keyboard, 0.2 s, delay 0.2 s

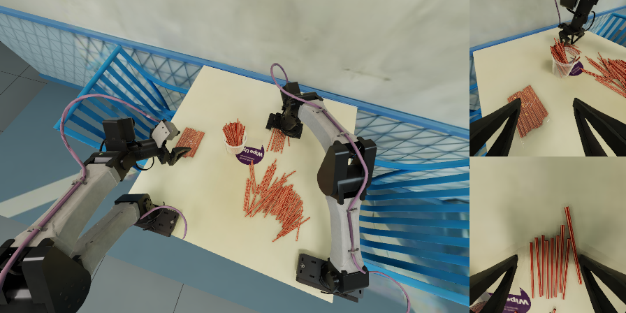R 198 681 394, -5 99 16, 95 9 -29, 90. L -182 550 280, 71 51 48, 57 -2 -82, 74. Camera 699, 0 93 38, 100 0 0

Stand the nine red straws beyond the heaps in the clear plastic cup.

R> f2 l2 x5
